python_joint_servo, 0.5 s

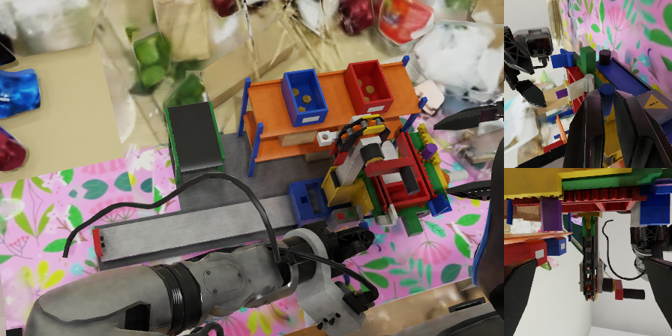R joints -57 -68 114 33 -84 59 -65, 241 -173 138, 24 90 -36, -97 26 0, 80. L joints -58 52 -96 -15 49 1 8, 184 -53 91, 15 -89 -43, 6 44 -89, 10. Camera 20 194 715, 40 -21 -89, -28 -95 10
right.servo_j([-0.999, -1.195, 1.991, 0.584, -1.458, 1.031, -1.137])
right.gripper.move(0.080)
left.servo_j([-1.021, 0.912, -1.671, -0.269, 0.859, 0.018, 0.143])
left.gripper.move(0.010)

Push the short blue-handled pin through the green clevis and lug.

right.gripper.move(0.081)
left.servo_j([-0.955, 0.840, -1.629, -0.146, 0.815, 0.015, 0.350])
left.gripper.move(0.000)
